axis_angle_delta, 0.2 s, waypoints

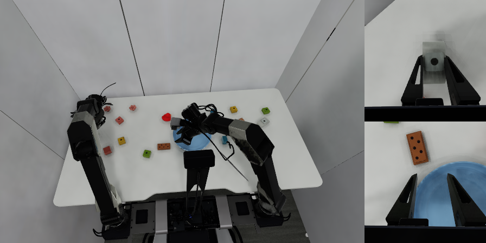R 308 45 73, 16 62 -77, 97 -25 0, 45. L 377 472 53, 6 48 -88, 85 -49 -21, 31. Camera -151 44 878, 56 -3 -83, -7 -100 -1

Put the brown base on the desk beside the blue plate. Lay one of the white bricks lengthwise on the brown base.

right position: 0.6 -3.7 0.9; rotation: 0.01 -0.01 -1.00 6.0; gripper: 4.6
left position: -0.4 -1.1 1.1; rotation: -0.35 0.25 -0.90 8.8; gripper: 1.8
